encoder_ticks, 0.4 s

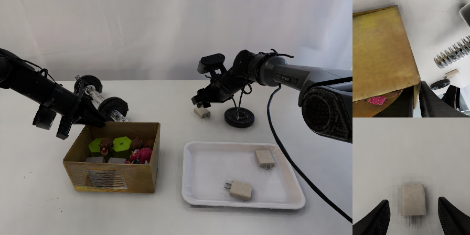R joints 13 145 -120 23 37 -30, 601 -106 63, 56 32 -76, 50 -87 1, 53. L joints -1 126 -93 -52 67 -55, 458 183 95, 17 -66 -73, 96 -5 27, 6. Camera -8 -16 457, 80 1 -60, 0 -100 -1
2202,3692,682,2315,2472,1705,53,2042,3480,993,1458,2813,1421,6

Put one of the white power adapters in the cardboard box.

2210,3784,596,2307,2470,1716,55,2042,3480,993,1458,2813,1421,1
